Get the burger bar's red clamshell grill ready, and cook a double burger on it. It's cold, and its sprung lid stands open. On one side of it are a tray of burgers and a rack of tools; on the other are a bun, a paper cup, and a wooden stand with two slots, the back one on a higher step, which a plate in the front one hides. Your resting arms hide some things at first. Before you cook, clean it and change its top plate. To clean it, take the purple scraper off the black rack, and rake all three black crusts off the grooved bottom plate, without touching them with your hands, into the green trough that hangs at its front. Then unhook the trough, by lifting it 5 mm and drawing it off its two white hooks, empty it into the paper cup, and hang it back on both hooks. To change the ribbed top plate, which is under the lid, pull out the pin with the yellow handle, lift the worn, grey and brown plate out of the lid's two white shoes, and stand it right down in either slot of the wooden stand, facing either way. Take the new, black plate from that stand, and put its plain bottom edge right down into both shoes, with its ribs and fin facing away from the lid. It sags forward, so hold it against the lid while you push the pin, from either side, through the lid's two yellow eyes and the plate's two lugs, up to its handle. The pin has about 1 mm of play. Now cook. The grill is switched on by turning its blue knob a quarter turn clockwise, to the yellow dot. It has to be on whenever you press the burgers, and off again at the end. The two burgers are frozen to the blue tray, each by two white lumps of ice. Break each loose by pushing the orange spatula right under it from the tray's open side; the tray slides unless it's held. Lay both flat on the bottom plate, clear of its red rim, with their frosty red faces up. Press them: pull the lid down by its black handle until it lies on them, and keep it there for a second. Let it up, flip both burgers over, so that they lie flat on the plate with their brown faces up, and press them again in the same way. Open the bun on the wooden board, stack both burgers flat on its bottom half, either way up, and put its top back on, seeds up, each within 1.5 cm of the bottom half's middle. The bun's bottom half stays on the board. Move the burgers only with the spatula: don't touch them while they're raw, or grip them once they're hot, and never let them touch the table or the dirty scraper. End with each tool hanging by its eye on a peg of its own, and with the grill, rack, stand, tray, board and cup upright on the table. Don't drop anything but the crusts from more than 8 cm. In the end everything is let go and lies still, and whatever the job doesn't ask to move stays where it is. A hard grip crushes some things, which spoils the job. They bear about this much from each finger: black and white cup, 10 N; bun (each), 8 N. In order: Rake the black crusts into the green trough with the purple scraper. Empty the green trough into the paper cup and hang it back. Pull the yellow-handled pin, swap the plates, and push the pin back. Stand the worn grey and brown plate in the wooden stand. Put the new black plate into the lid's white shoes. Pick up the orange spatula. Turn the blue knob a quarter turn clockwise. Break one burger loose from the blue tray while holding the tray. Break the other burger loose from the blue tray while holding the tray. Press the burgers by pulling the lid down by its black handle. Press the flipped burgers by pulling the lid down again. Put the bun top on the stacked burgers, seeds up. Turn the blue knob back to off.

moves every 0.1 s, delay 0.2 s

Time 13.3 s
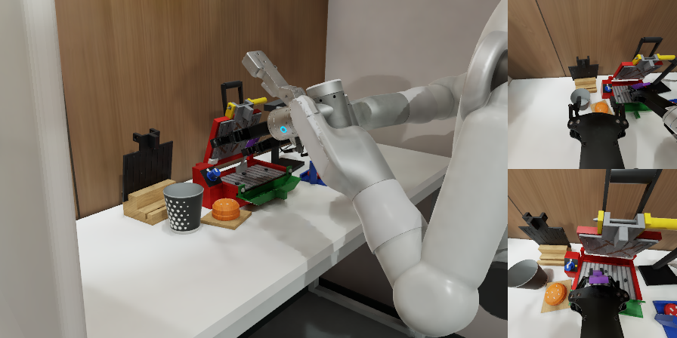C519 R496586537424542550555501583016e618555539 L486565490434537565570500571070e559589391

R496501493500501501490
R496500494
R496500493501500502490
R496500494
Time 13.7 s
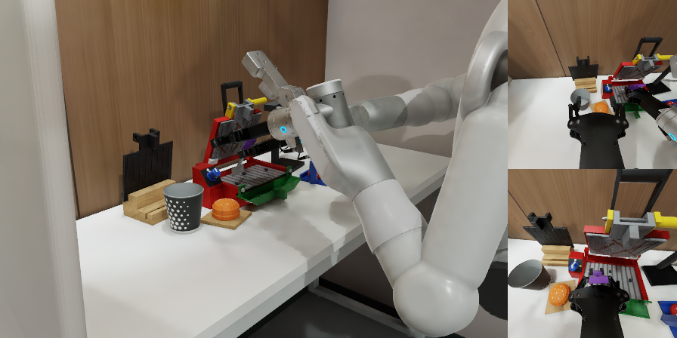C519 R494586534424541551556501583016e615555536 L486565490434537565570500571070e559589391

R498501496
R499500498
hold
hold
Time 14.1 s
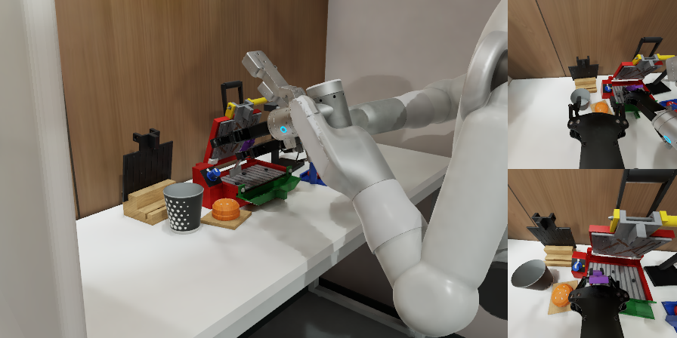C519 R493586532423539551556501583016e614556535 L486565490434537565570500571070e559589391

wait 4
R498505502
R496511503
R498513502
R500511500
R508506493
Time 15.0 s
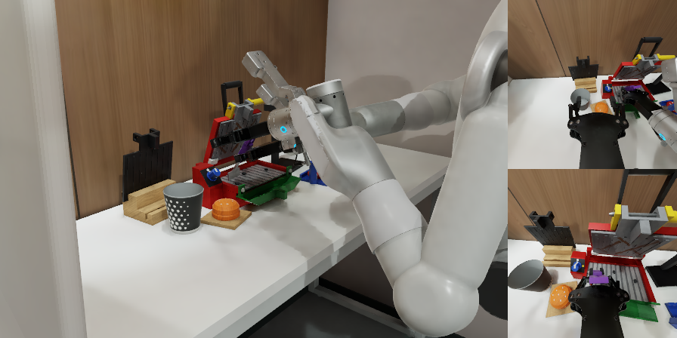C519 R492589533423539551556501583016e614556534 L486565490434537565570500571070e559589391

R515502488
R518500485
R519500486
R519501486
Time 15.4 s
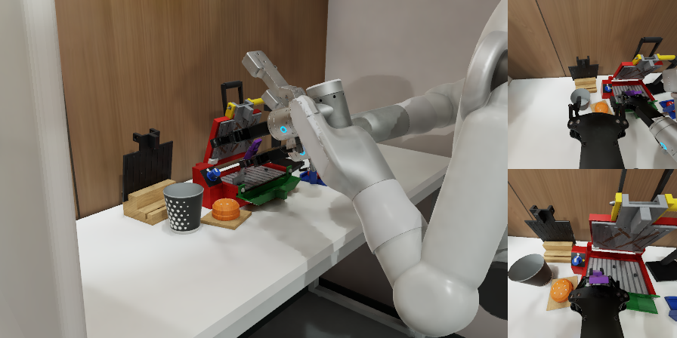C519 R496591530424539551556501583016e616558534 L486565490434537565570500571070e559589391

R519501486
R510491495e507507500
R501481503e503502501
R494485520499502501490
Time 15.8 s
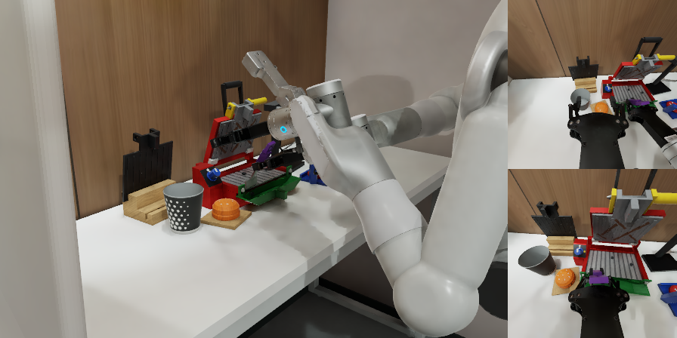C519 R503590524424539551556501583016e619560536 L486565490434537565570500571070e559589391

R491494531500503500490
R493500531500503500490
R492499530500503500490
R490500534500503500490
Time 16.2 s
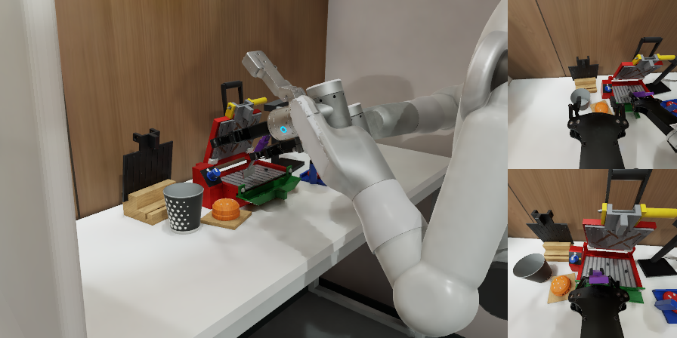C519 R501586532425539553558501582016e620559537 L486565490434537565570500571070e559589391

R491499532
R492503528500503500490
R491507528e497501497
R493510517
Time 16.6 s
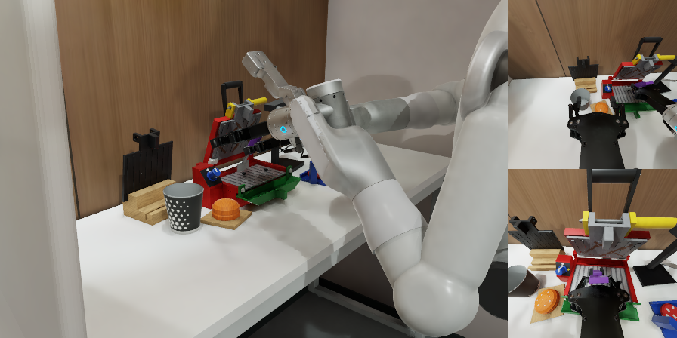C519 R497587544426539555560501580016e620558538 L486565490434537565570500571070e559589391

R498514506
R506508493
R515503487
R518500485
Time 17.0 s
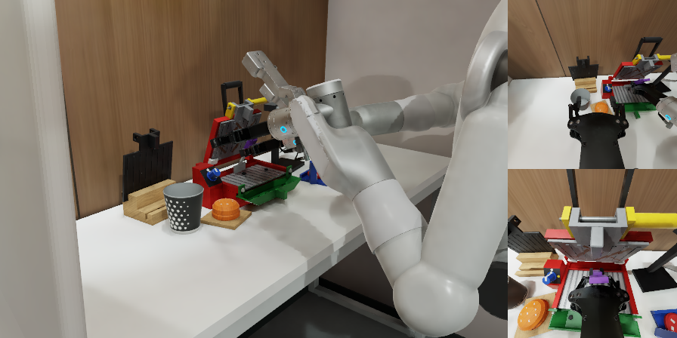C519 R495590549427539556562501579016e620559537 L486565490434537565570500571070e559589391

R518501485
R517501485
R517501485
R517500485
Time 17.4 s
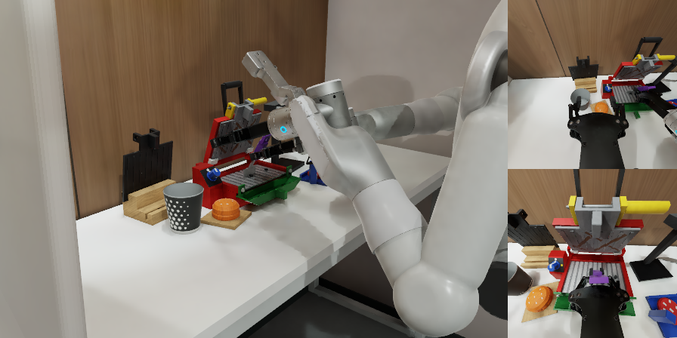C519 R502591544427539556562501579016e623561538 L486565490434537565570500571070e559589391

R518500485e511512497
R518501485e512514496
R518502485
R510491494
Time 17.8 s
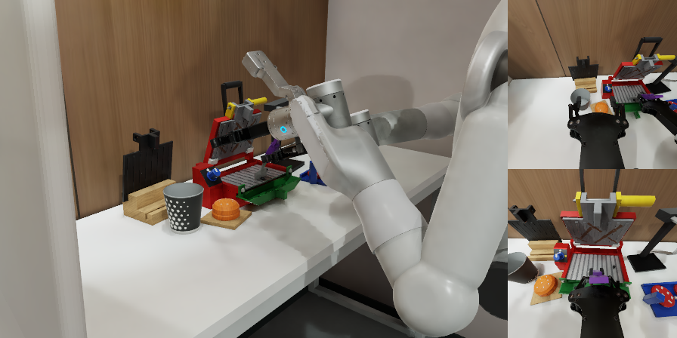C519 R509591538427539556561501579016e627564539 L486565490434537565570500571070e559589391

R502481502
R497484520
R495493532e509499506
R498499527e508503502
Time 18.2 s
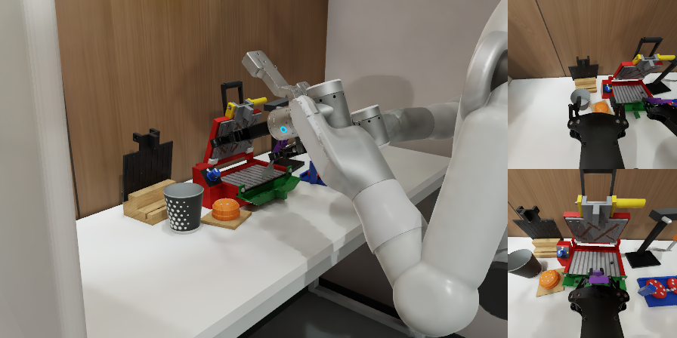C519 R512587536427539556561501579016e630565539 L486565490434537565570500571070e559589391

R498501526
R495501531
R497499531
R497503523
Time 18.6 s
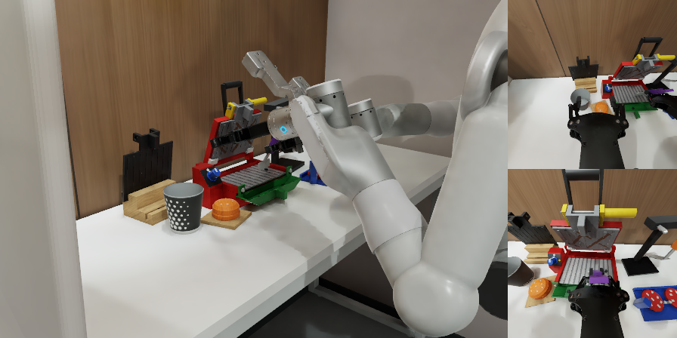C519 R510586547427539555561502579016e632565541 L486565490434537565570500571070e559589391

R495509520
R497511515
R499511506
R506507494
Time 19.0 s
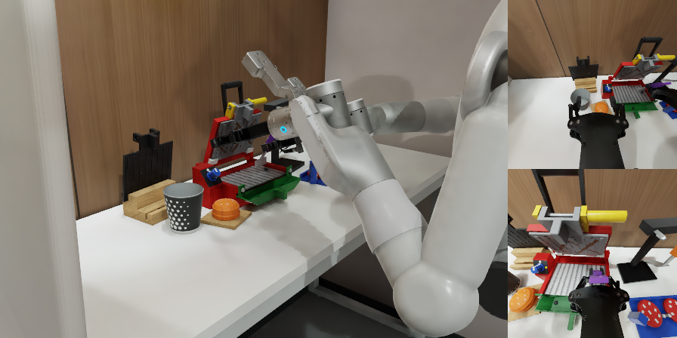C519 R509589556427539556561502579016e634563543 L486565490434537565570500571070e559589391

R513503486
R516500484e511510497
R516501484e511511496
R516501484
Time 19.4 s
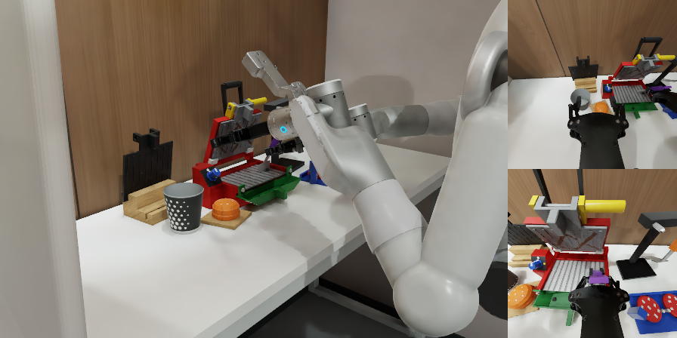C519 R512591554427539556562501579016e635565543 L486565490434537565570500571070e559589391

R515500485
R514500486
R513501487
R510500489e507509494
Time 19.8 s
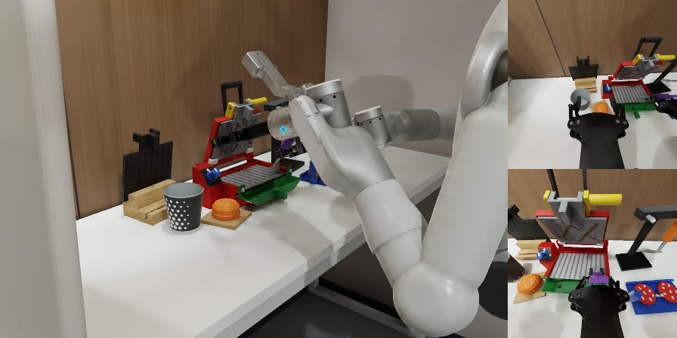C519 R518591548427539556562501579016e639568542 L486565490434537565570500571070e559589391

R505490494e503507495
R502481498
R500484499
R499493500
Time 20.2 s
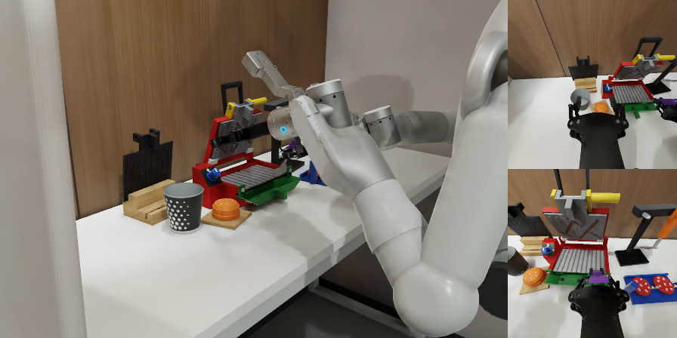C519 R521589544427539556562501579016e642570540 L486565490434537565570500571070e559589391

hold
hold
hold
hold
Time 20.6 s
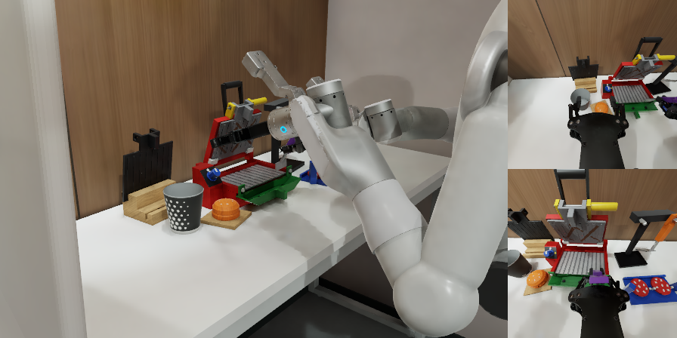C519 R521586544427539556561501579016e641570541 L486565490434537565570500571070e558589390

Le490495493
Le481488483
Le476484479
Le474481478
L498502498e473478477
L498502498e471474476
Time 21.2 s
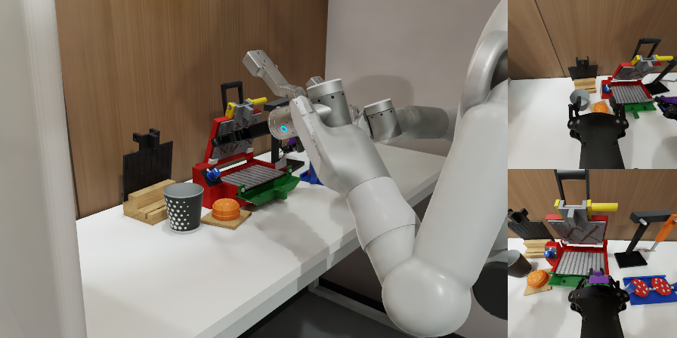C519 R521586544427539556561501579016e641570541 L486565491434536566571500571070e552585385

L499503497e470471476
L499503497e470468476
L499504496e470465477
L498504496e471463479
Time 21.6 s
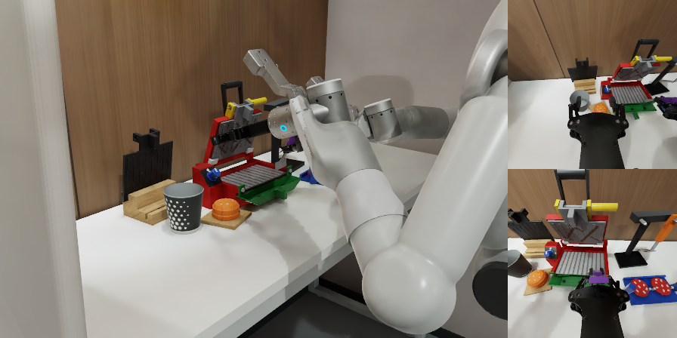C519 R521586544427539556561501579016e641570541 L486564491434536566571500571070e544578378

L498504496e472461481
L497504495e473459483
L497504495e474458484
L497504494499498499500e475456487
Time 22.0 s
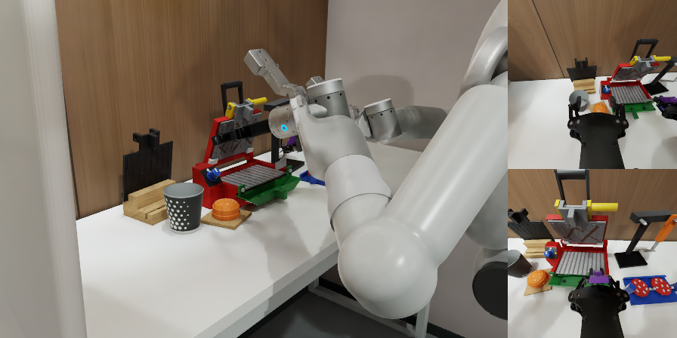C519 R521586544427539556561501579016e641570541 L487564492434536566571500570070e536567372

L496503494e477455488
L496503494e479454490
L495503493e480453492
L494503492499497499500e482452494
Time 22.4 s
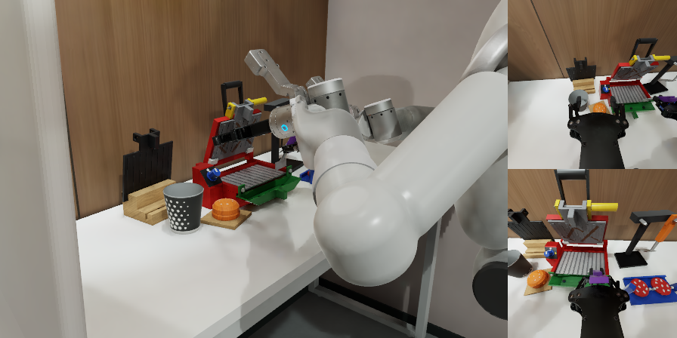C519 R521586544427539556561501579016e641570541 L487564492435536567571500570070e528555369

L494502492499497499500e484452496
L494502492500497499500e486450497
L494502492500497499500e486445499
L492503489500496499500e486438500
